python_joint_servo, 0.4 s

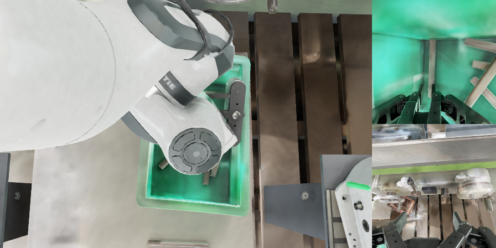R joints -2 -65 -10 -162 -5 126 -5, 346 -493 467, 49 2 -87, -4 -100 -4, 89. L joints -86 34 15 -129 66 160 -46, 216 -53 34, 47 -3 -88, -88 3 -47, 20. Camera 1 -7 809, 18 -5 -98, 0 -100 5
right.servo_j([-0.042, -1.136, -0.179, -2.827, -0.083, 2.203, -0.088])
right.gripper.move(0.089)
left.servo_j([-1.496, 0.596, 0.257, -2.246, 1.159, 2.793, -0.799])
left.gripper.move(0.020)

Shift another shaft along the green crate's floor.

left.servo_j([-1.334, 0.450, 0.129, -2.364, 1.004, 2.845, -0.458])
left.gripper.move(0.033)
